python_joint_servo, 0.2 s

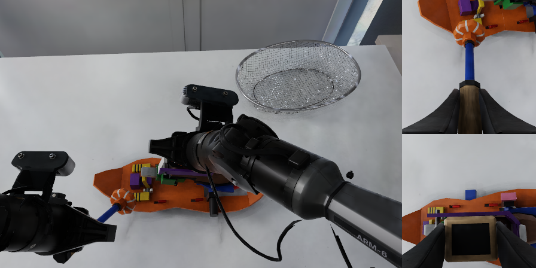R joints 43 106 -77 -12 32 52, 377 -1 153, 50 26 -83, 3 -96 -28, 48. L joints -25 75 -48 -13 50 -10, 243 158 165, 25 -25 -94, -19 -96 20, 20. Camera 83 -6 643, 56 -2 -83, -3 -100 0
right.servo_j([0.745, 1.846, -1.338, -0.211, 0.555, 0.915])
right.gripper.move(0.048)
left.servo_j([-0.438, 1.301, -0.845, -0.218, 0.873, -0.169])
left.gripper.move(0.020)

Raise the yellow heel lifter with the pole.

right.servo_j([0.766, 1.872, -1.380, -0.262, 0.605, 0.954])
right.gripper.move(0.004)
left.servo_j([-0.438, 1.283, -0.846, -0.202, 0.921, -0.182])
left.gripper.move(0.000)
